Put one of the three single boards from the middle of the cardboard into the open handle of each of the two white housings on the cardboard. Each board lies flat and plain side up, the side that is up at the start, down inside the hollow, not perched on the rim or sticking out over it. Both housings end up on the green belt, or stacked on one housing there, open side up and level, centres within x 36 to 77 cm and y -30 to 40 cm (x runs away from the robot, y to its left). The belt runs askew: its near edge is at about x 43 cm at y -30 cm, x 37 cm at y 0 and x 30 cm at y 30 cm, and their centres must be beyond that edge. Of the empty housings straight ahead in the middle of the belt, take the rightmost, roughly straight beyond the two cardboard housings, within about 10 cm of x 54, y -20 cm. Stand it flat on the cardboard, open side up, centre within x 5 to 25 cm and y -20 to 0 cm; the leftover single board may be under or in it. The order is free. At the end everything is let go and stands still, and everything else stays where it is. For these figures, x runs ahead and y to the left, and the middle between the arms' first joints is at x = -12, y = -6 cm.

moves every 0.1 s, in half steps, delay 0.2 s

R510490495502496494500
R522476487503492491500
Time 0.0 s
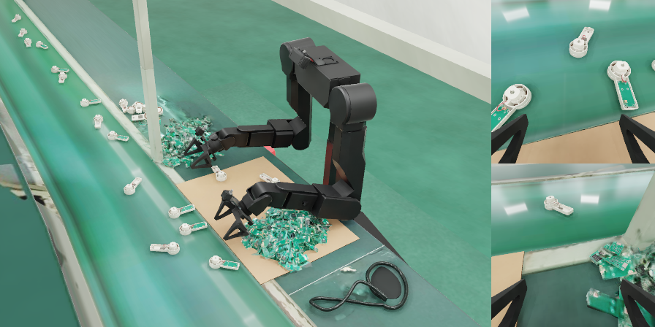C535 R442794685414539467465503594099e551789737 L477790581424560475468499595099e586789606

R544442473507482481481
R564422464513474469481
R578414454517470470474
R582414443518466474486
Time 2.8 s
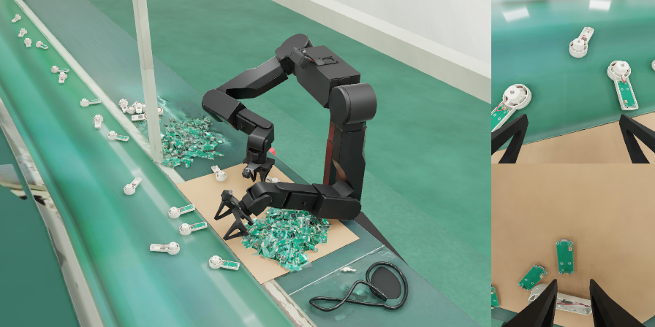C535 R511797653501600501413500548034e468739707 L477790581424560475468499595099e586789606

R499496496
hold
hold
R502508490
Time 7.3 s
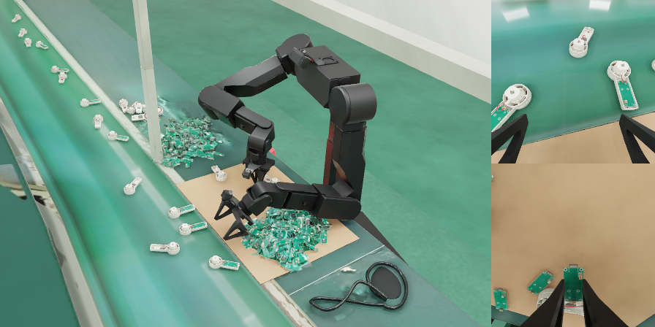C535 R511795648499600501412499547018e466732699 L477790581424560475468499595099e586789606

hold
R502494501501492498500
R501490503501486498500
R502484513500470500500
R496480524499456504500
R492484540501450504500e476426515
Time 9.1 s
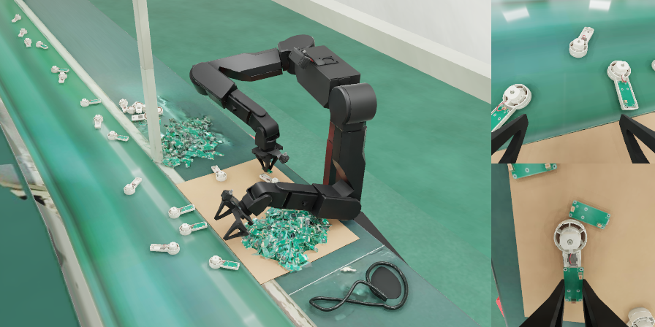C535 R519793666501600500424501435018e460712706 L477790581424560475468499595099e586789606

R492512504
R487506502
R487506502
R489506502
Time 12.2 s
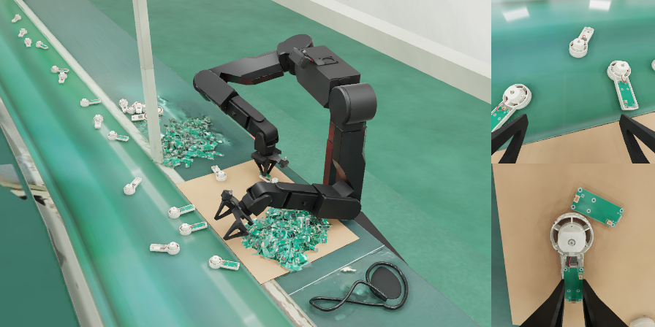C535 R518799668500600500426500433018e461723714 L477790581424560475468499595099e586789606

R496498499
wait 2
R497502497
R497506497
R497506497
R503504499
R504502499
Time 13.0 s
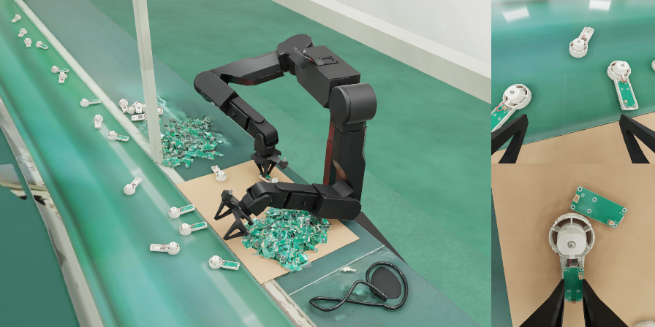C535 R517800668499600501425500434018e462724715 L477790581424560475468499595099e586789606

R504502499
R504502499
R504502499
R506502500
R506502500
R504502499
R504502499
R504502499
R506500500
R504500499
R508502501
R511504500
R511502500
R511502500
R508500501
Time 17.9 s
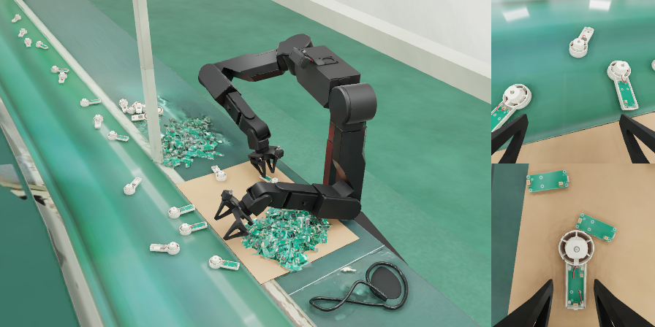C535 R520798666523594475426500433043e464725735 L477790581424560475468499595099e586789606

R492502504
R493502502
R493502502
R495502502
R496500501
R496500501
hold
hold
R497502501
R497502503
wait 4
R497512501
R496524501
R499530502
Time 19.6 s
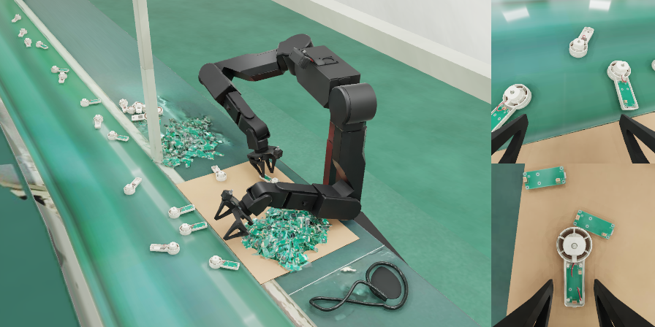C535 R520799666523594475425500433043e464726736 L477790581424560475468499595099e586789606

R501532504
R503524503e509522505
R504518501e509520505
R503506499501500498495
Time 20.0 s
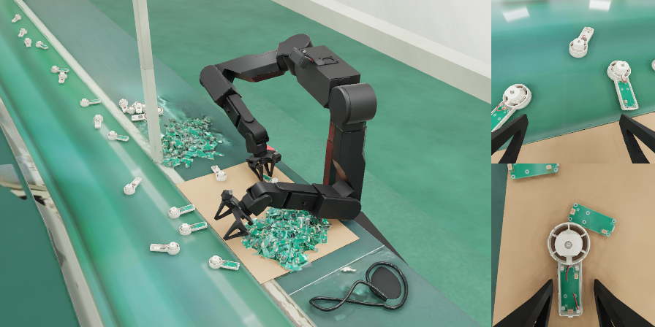C535 R519804666522594475425500434043e465728736 L477790581424560475468499595099e586789606

R500504500500500500495
R500504500500500500490
R502504501501500498490
R500504500501500498490
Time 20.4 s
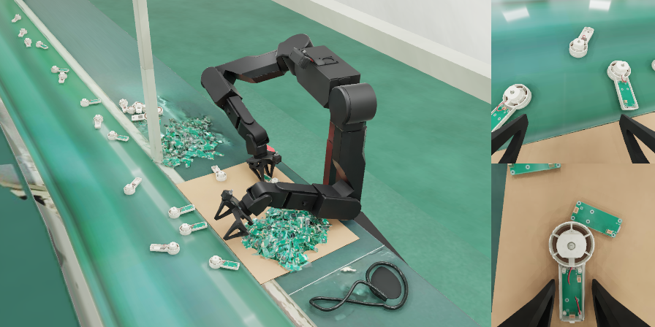C535 R519805666523594475426500433036e465730737 L477790581424560475468499595099e586789606

R500504500502500501490
R499504502502502501490
R502504501500500500490
R502504501501500498495
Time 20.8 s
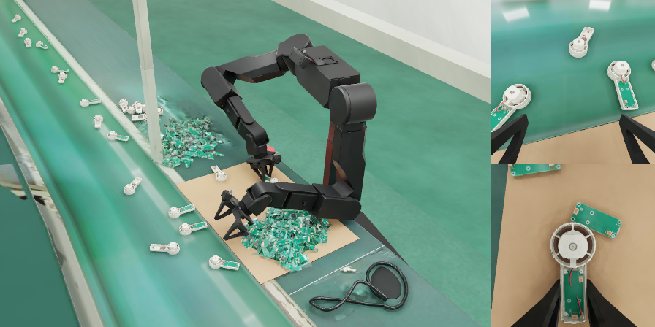C535 R519805666523594474426500433025e465730737 L477790581424560475468499595099e586789606

R501504503502500501495
R501486503502500501495
R502468501501500498505
R501442498
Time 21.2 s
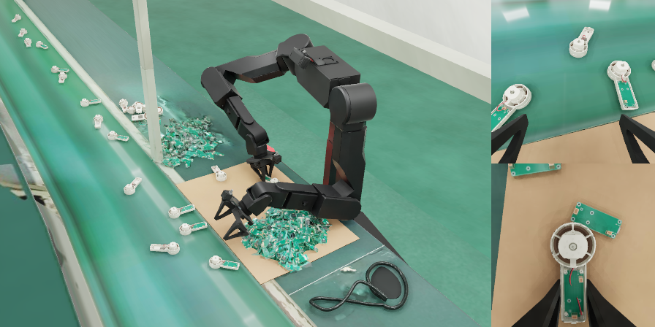C535 R519805666523594475426500433025e465729737 L477790581424560475468499595099e586789606

R498420495
R493438491494498504500
R498468493494498504500
R503490499
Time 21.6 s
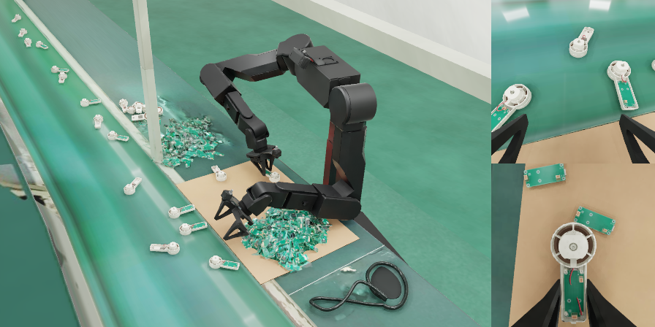C535 R519797667524594476425502434026e465726738 L477790581424560475468499595099e586789606

R504490501
R504492501
R504492501
R504492501
R504492499
R504492501
R502494501
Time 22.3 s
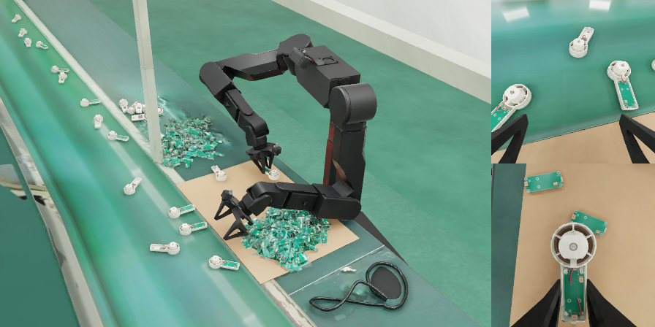C535 R519795666523594475424501435026e464725739 L477790581424560475468499595099e586789606

R500494500
R500494500
R500494500
R500494500
R501494498
R498496499
R498496499
R498496499
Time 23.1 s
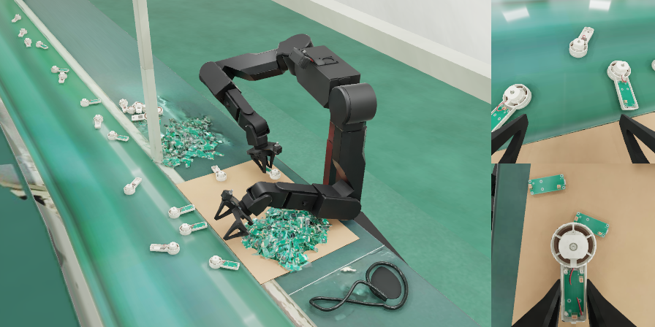C535 R519794667523594475425501434026e464725739 L477790581424560475468499595099e586789606

R498496499
R496498499
R496498499
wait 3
R491488497500504500500
R481478495500508500500
R442476485500524500500
R407480475497538501500
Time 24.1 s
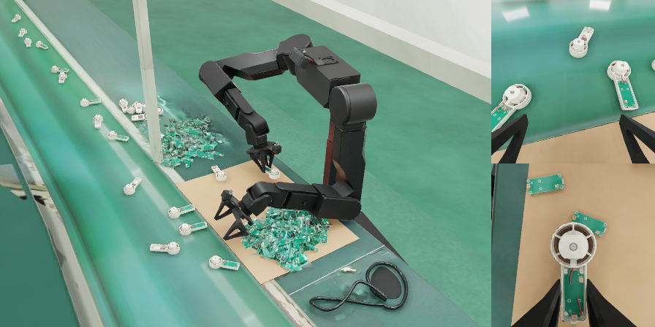C535 R518793666523594475424501435026e464723739 L477790581424560475468499595099e586789606

R375492470499546504500
R362502469501550504500
R358504468501552504500e507502522
R362502469501552503500e507510515
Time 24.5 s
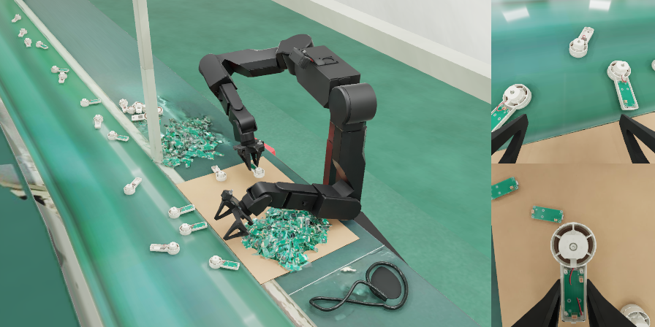C535 R500790662515594469409501459026e464718744 L477790581424560475468499595099e586789606

R364506470499554502500
R377516477501552498500
R381516476501550496500
R381512470501548498500
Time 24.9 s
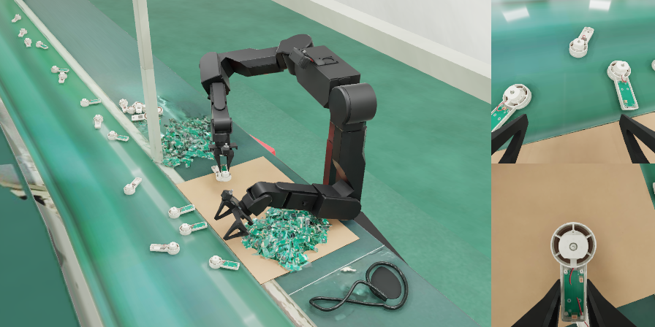C535 R473788657501594466400499493026e464717746 L477790581424560475468499595099e586789606

R382510462501546498500
R382508462501548498500e495532456
R377508464500548500500e496536452
R384512462497548497500
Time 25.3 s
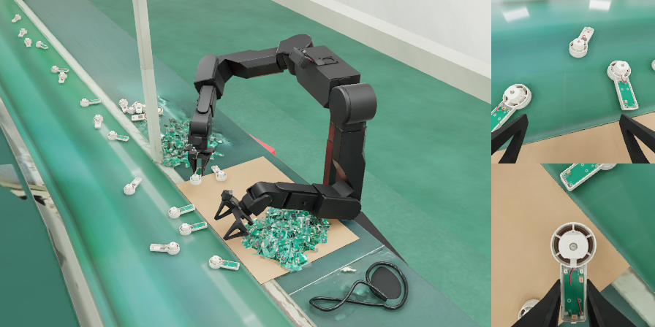C535 R452789653492594468402499522026e464718742 L477790581424560475468499595099e586789606

R402536471499544496500
R414546473499542497500
R445566482499534496500
R472580488500528494500
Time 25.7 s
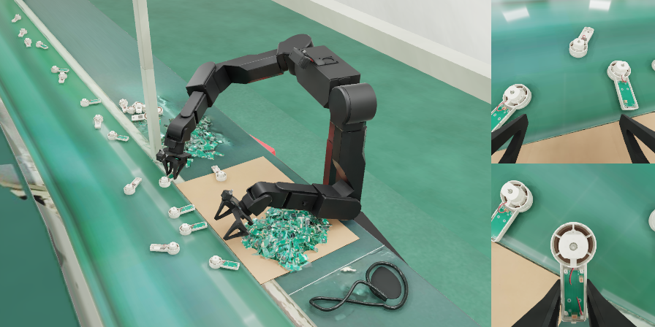C535 R429789648480594471414498551026e462722733 L477790581424560475468499595099e586789606

R498578495503518492500
R506568494502508494500
R508546490e512536483
R511536493e510530489
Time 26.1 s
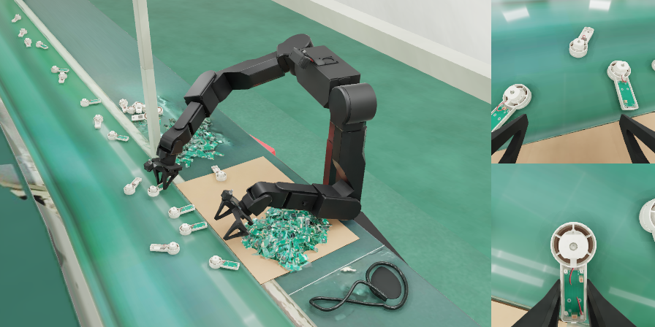C535 R422800647476594474423498564026e463728726 L477790581424560475468499595099e586789606

R516528491498502493500
R514520490
R512516490
R513514488
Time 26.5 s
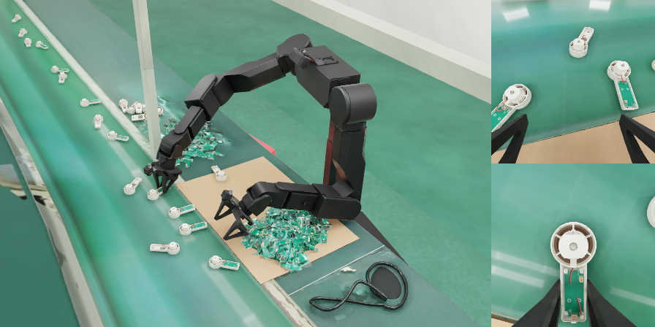C535 R421803647476594475424498565026e464731725 L477790581424560475468499595099e586789606

R513514488
R513514488
R515514488
R515514488
R514514490
R511512493
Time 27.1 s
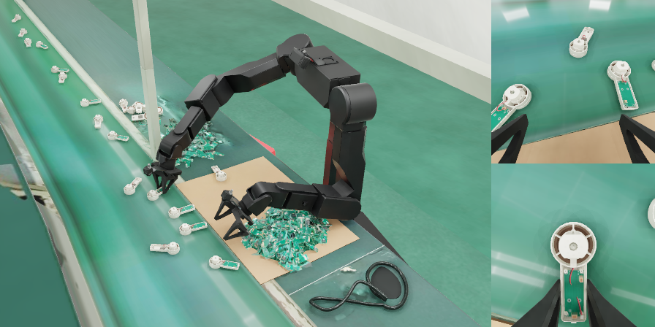C535 R421803647476594475424498565026e464731724 L477790581424560475468499595099e586789606

R511512493
R511512493
R511512493
R510510495
R507508498
R507508498
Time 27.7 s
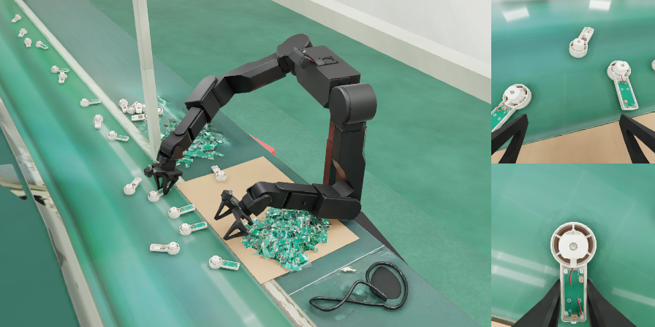C535 R422804646477594475424499565026e464731724 L477790581424560475468499595099e586789606

R507506498
R507508498
R507506498
R507506498
R507508498
R507508498
R507506498
R507506498
R507508498500498500518
R505506498500498500518
R507508498501498498513
R506506500
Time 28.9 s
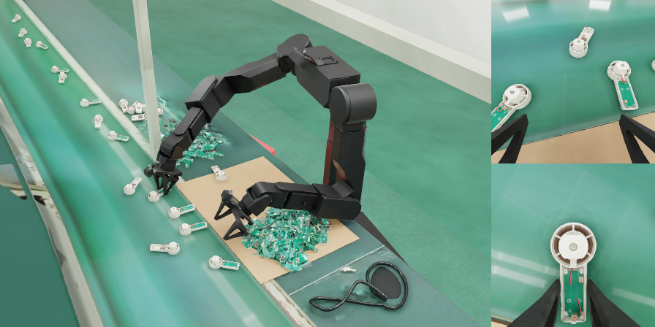C535 R422804646477594474424499565035e464732724 L477790581424560475468499595099e586789606

R507506498
R507506498
R505506498
R505492498
R504480499
R489446500494504506500
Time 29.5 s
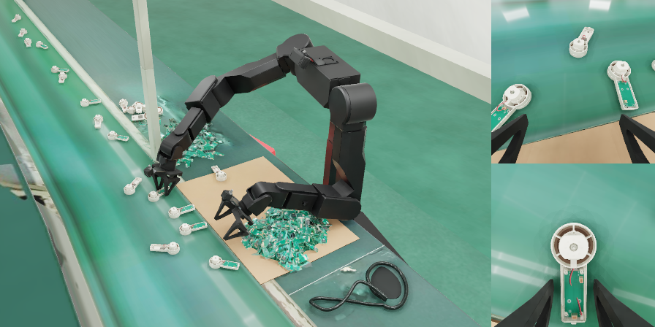C535 R422804646477594474424499565042e464732724 L477790581424560475468499595099e586789606

R470412502484510515500
R429416513477516523500
R391432525474520531500
R380462533476524530500
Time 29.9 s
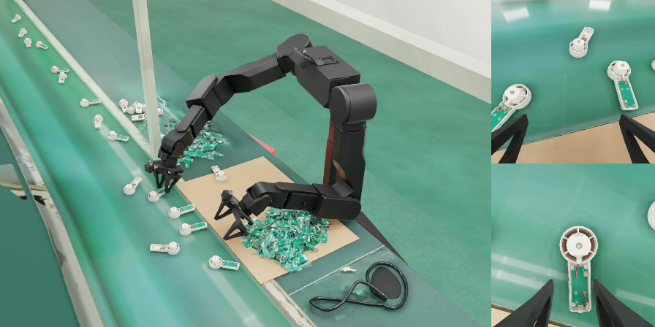C535 R420796644471590467427502569042e464731726 L477790581424560475468499595099e586789606

R378484543482526527500
R395496545486524522500e506518500
R418510538489520517500e509524493
R459520515491512507500
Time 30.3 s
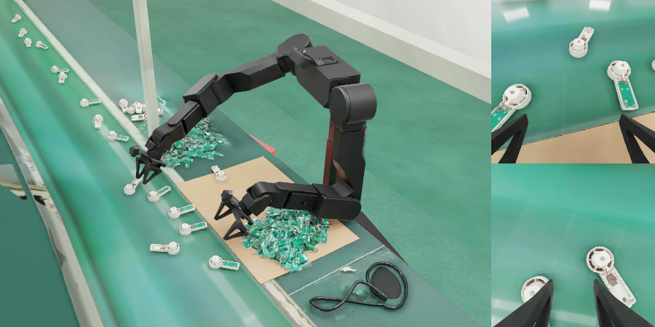C535 R400790647451577459436500577042e464731728 L477790581424560475468499595099e586789606

R480518503496504505500
R487504502
R489498507
R494496504
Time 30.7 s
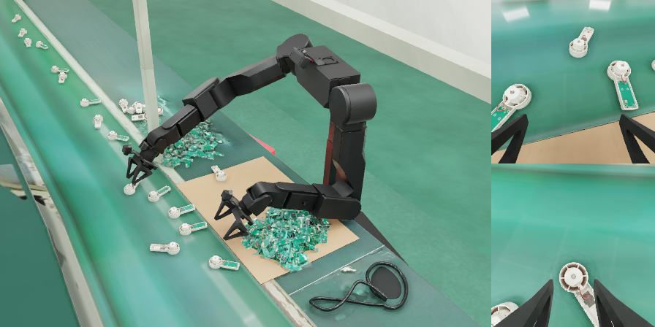C535 R392793650443571459442501581042e466734727 L477790581424560475468499595099e586789606

R495496502
R495494502
R495496502
R496494501
R497496503
R496494501
R497496501
R497494501
R497494501
R497494501
R496504494
R495510490
R495514490
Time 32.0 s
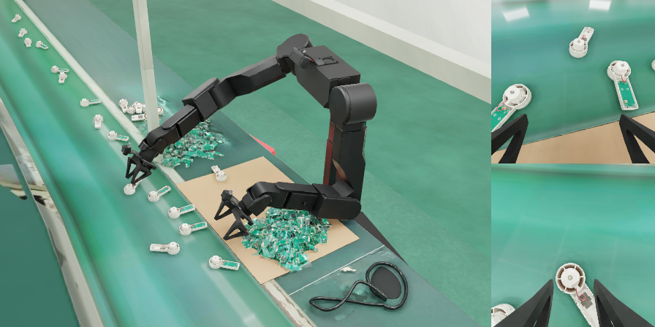C535 R392793650443571459442500581042e466734727 L477790581424560475468499595099e586789606

R498514495
R497518503
R498520506
R499518502
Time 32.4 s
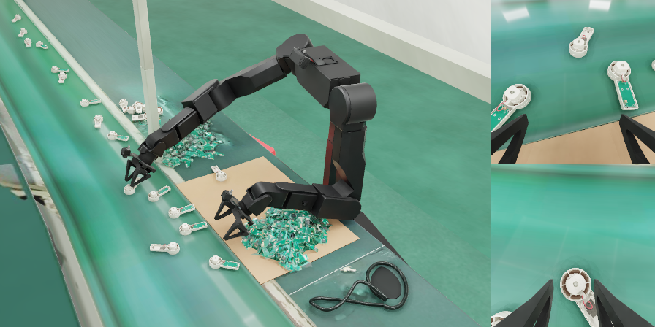C535 R391795648443570458442501581042e466735724 L477790581424560475468499595099e586789606

R499514502
R499512502
R499508504
R499506502
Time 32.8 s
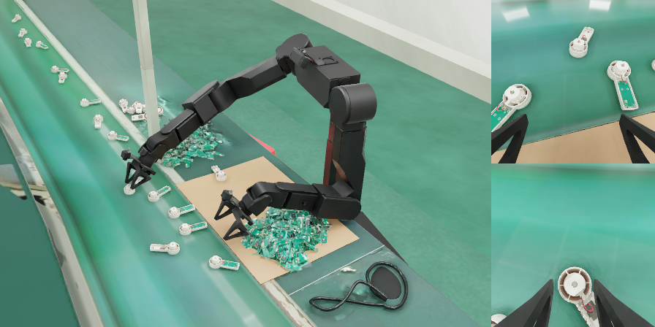C535 R391797648443571458442501581042e466736723 L477790581424560475468499595099e586789606

hold
hold
hold
hold
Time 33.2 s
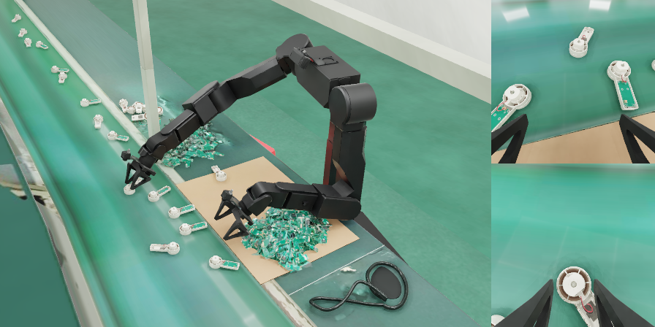C535 R391798648443571459442501582042e466736723 L477790581424560475468499595099e586789606

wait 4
R500500500502498501494
R500500500500500500494
R499498502500500500488
R498498499500500500488
R497498501500500500488
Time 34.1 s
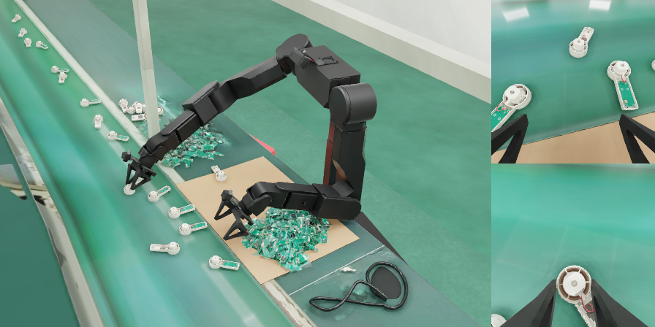C535 R391799648443571459441500581033e466736722 L477790581424560475468499595099e586789606

R497498501500500500488
R497496501500502500488
R497496501500502500488
R498496499500500500494
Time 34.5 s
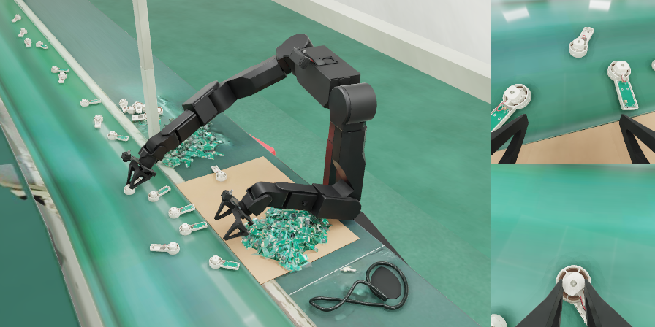C535 R391799649443571459441500581021e466736722 L477790581424560475468499595099e586789606

R498496499500500500494
R498476499500500500494
R498460499500500500504
R496434501
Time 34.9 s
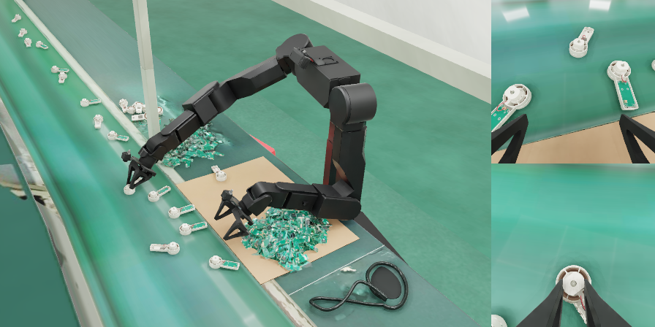C535 R391799649443571459442500581021e466736723 L477790581424560475468499595099e586789606

R492412504
R480420508495500507500
R478442507495500507500
R487472508
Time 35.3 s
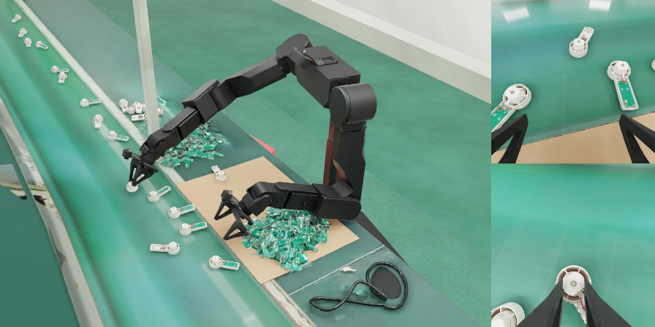C535 R394793648445573460441499581021e466735724 L477790581424560475468499595099e586789606

R490480509
R490480509
R491480507
R490480509
R491480507
R490480509
R490480509
R490480509
R490480509
R490480509
R488482509
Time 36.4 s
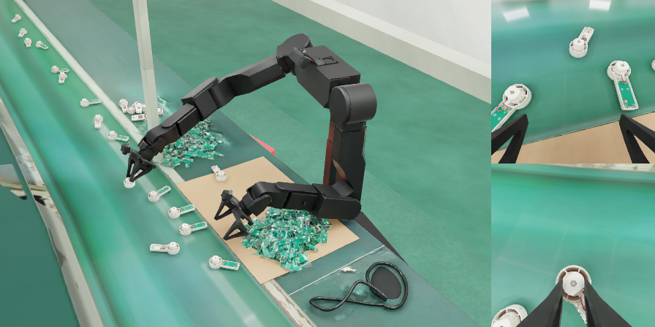C535 R393790648444572459441499581021e465733726 L477790581424560475468499595099e586789606

R490484505
R493488502
R496492501
R496492501
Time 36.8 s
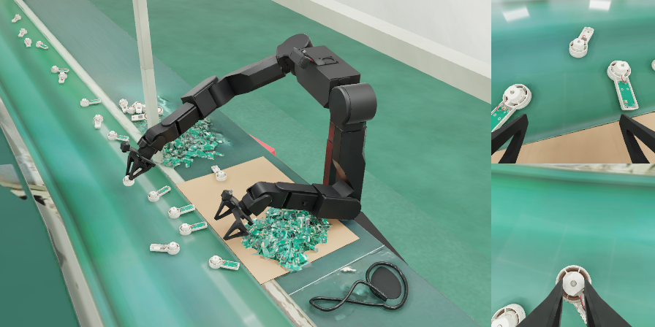C535 R392789649443572460441499581021e465732726 L477790581424560475468499595099e586789606

R496492501
R496494501
R497496501
hold
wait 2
